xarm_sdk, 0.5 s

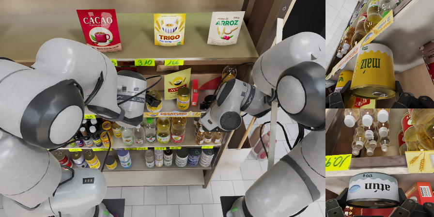R 475 -222 20, 74 -6 -67, 8 100 0, 82. L 470 58 77, 44 -51 -74, 74 67 -2, 73. Camera -197 34 872, 61 -2 -80, -3 -100 0
right.set_servo_cartesian([474.5, -221.6, 20.1, 179.6, 48.0, 175.0])
right.set_gripper_position(789)
left.set_servo_cartesian([470.1, 57.5, 77.4, -178.5, 42.1, 133.3])
left.set_gripper_position(699)

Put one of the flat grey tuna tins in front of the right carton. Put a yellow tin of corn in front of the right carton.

right.set_servo_cartesian([485.2, -219.0, 18.0, 180.0, 47.8, 175.7])
right.set_gripper_position(394)
left.set_servo_cartesian([487.6, 54.1, 70.9, -180.2, 42.4, 133.4])
left.set_gripper_position(312)
